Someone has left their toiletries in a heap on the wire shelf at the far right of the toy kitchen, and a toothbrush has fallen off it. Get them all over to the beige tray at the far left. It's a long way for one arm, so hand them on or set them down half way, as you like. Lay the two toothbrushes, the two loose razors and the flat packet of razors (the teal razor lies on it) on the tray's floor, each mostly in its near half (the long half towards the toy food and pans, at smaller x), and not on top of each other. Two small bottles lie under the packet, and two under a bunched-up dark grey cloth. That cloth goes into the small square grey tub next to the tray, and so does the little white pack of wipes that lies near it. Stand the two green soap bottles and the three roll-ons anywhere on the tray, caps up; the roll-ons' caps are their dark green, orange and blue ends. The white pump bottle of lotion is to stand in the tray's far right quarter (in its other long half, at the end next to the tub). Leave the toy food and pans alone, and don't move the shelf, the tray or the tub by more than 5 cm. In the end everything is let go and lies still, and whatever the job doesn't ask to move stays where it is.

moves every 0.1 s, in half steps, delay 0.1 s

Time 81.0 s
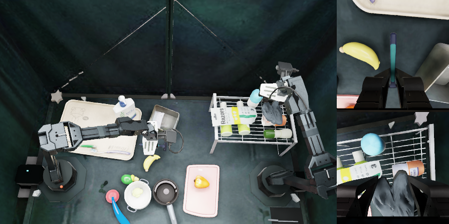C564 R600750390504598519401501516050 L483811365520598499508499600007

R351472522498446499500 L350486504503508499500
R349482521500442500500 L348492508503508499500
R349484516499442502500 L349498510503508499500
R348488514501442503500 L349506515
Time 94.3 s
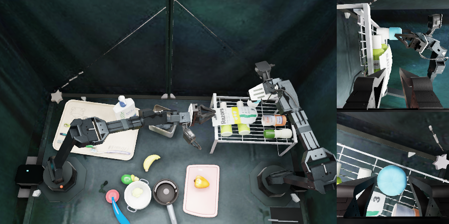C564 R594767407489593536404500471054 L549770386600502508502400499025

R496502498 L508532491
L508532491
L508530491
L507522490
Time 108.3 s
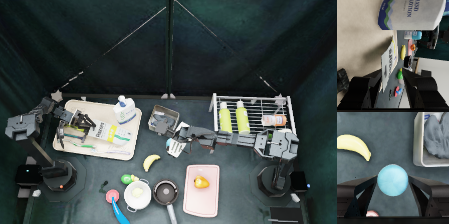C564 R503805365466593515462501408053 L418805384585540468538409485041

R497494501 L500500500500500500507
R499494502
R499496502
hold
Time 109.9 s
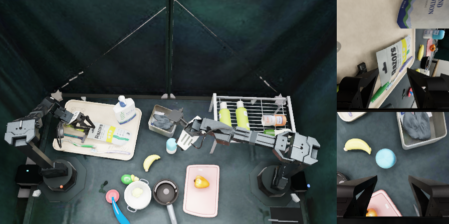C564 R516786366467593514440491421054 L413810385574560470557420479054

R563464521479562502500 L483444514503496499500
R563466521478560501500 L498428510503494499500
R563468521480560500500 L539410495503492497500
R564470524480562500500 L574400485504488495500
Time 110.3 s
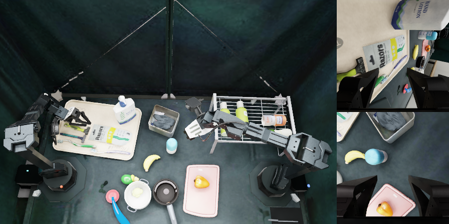C564 R527778369469594515415480451054 L411801386575560472557420482054

R562470523480562500500 L613410477506488496500
R561472525480560500500 L633426471504486495500
R561470525482560501500 L644444470501482494500
R559468524482562501500 L649452469500476491500
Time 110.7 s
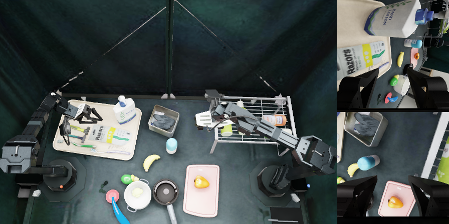C564 R538772373474595514404475489054 L429787383578559480558420486054

R558468521482562501500 L650462467491468485500
R558468523484562502500 L651466466485462480500
R559470524484562502500 L634480467474456480500
R559470524484562502500 L623490469469454480500
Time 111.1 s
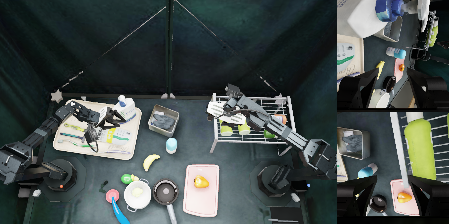C564 R550766376478597513408475529054 L455782378584553493553416504054

R563474526484562502500 L599504474463450484500
R566478524484562502500 L584518478459448489500
R570480524482562501500 L565530487459448495500
R574484526482562501500 L555536489458448497500
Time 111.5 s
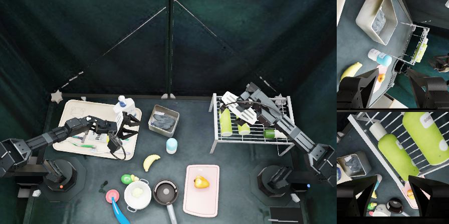C564 R562762379480597512426477564054 L473783373588546509540416536054

R575486522482562501500 L544538493458446501500
R577486519481562503500 L541536492459446504500
R592496514481560503500 L541530492458448506500
R606506512479556502500 L545518491459450504500
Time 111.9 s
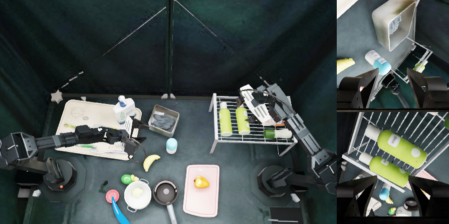C564 R576758381482598509456483588054 L480791372582552525525429566054

R612530510482536501500 L548508490461454505500
R571532507487518499500 L538500488470470504500
R571540507487506499500 L539500482465470504500
R566544505489494500500 L548500475454468506500
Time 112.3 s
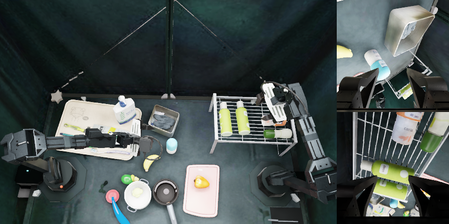C564 R593760382481598507474488596054 L486795371571562533508446584054

R576550505489492500500 L556498468450468509500
R560544502492490499500 L557494466450472509500
R545538502494492499500 L553492469452476510500
R523526502494496499500 L544490474457482507500
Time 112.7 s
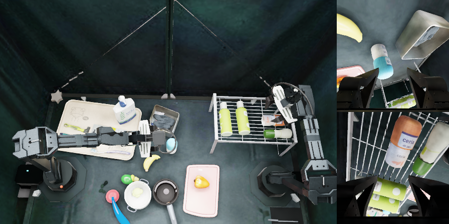C564 R604766382481598505469490594054 L493797368560576526492473596054

R510518502493498501500 L539488480464484508500
R503514503494500499500 L532486488472490505500
R503512503494500499500 L526484496479492504500
R503512503494500499500 L517482501489496500500
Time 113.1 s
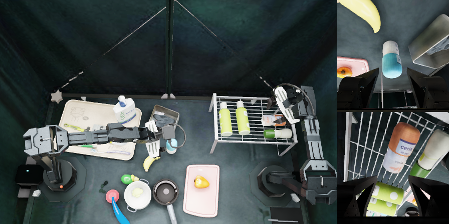C564 R606768382481598504467490594054 L498798364552584514484493598054

R503512503494500499500 L513480501
R503510503494500499500 L513480501
R501508503 L512480503
R502504501 L510482502
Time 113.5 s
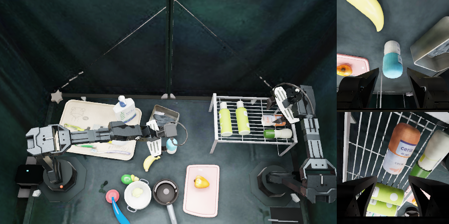C564 R606769383481598502467491594054 L498798364551585512482497598054

L510480502
L507484503
L506486501
L502490501
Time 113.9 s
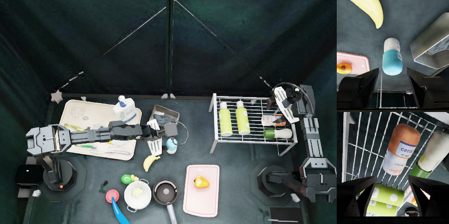C564 R606769383481598502467492594054 L500797364552584512483497598054

L500494500
hold
hold
hold
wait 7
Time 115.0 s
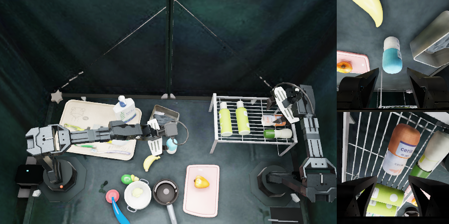C564 R606769383481598502467492594054 L500796364553584512483496598054

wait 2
R506506501497508501500 L511518500497498501500
R513514501495516502500 L521534503494498499500
R525526502493526501500 L529550504493496501500
R533534504490532502500 L530558507494496504500
R533538504490530502500 L524550506
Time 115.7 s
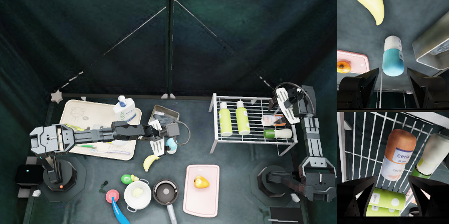C564 R609772383481598500477495597054 L503800364554584511482499598054

R530538502493526501500 L520542504
R520532500495516502500 L512528503
R513524499497510501500 L508520501
R509520500497506501500 L504514500
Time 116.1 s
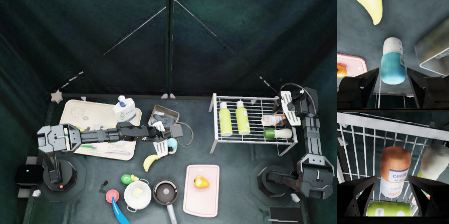C564 R614778383480598499490499599054 L505804365553584511482499598054

R506520501 L504512502
R506520501 L504512502
R504520502 L502514501
R502512501 L500512500
